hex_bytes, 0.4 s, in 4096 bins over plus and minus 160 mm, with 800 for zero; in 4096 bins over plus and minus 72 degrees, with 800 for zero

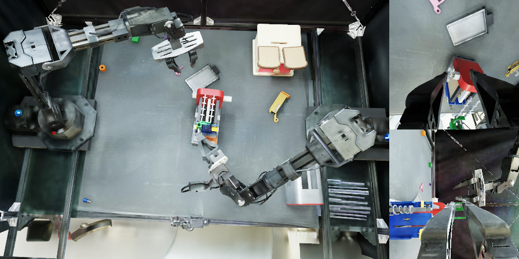R 7 861 210, -59 4 80, -1 -100 5, 10. L -34 864 438, 18 98 -9, 94 -15 30, 34. Camera 1035, -1 97 26, 100 1 0

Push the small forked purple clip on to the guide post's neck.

7FA7BA8037FE8067FAFFFCFF6EBA23839A1A8E2726
